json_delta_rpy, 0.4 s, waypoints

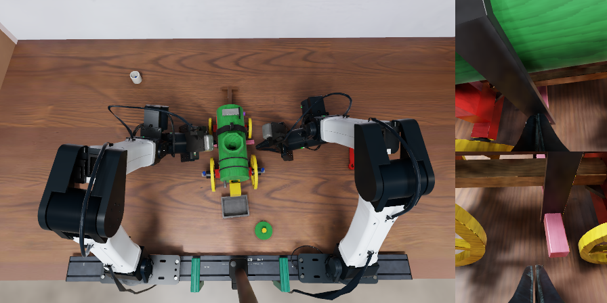R 339 -70 35, -2 86 -51, 100 1 -2, 0. L 342 76 65, 21 -84 -51, -96 -7 -28, 0. Camera 56 27 794, 34 0 -94, 0 -100 0

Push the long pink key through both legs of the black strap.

{"right": {"position": {"x": 13.7, "y": -23.5, "z": 8.9}, "rotation": {"roll": 0.2, "pitch": -2.9, "yaw": -0.6}}, "left": {"position": {"x": 0.3, "y": 0.1, "z": 0.2}, "rotation": {"roll": -0.1, "pitch": 0.0, "yaw": -0.1}}}
